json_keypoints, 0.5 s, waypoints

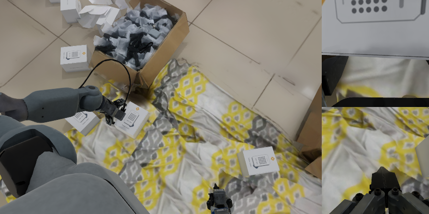R 326 -119 184, 52 44 -73, 78 -59 20, 0. L 246 430 58, 27 -12 -96, -93 -28 -22, 97. Camera 137 10 1181, 24 26 -93, 74 -67 0
{"right": {"points": [264.0, -171.9, 271.7, 318.6, -112.9, 182.1, 334.2, -124.7, 186.0]}, "left": {"points": [213.6, 443.8, 172.6, 190.8, 413.0, 44.6, 300.3, 446.0, 71.0]}}

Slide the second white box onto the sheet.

{"right": {"points": [283.7, -152.6, 264.0, 323.0, -92.6, 167.2, 340.9, -100.4, 171.7]}, "left": {"points": [233.7, 367.3, 174.0, 215.5, 329.0, 47.6, 320.9, 370.8, 73.1]}}
